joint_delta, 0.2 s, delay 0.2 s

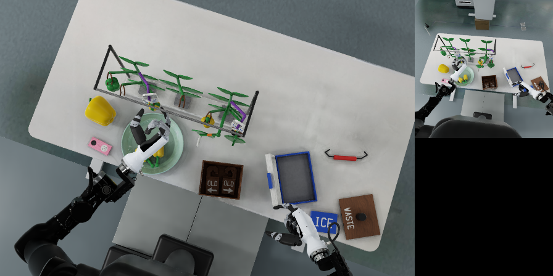R joints 46 -78 6 112 -41 2 4, 291 -202 176, -9 96 -28, 93 -3 -37, 71, tips -27 103 191, -28 191 205, -38 125 157, -59 130 148, -79 136 140. L joints -2 19 -63 -98 -103 -3 12, 463 226 236, 90 43 2, 43 -90 1, 46, tips 9 108 197, 10 187 203, 23 127 151, 45 133 146, 66 138 140. Camera 279 -9 1560, 12 5 -99, 35 -94 0

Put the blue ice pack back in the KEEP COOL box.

R507484492482336468470507t500501500i500500500 L500500500500500500500505t500501500
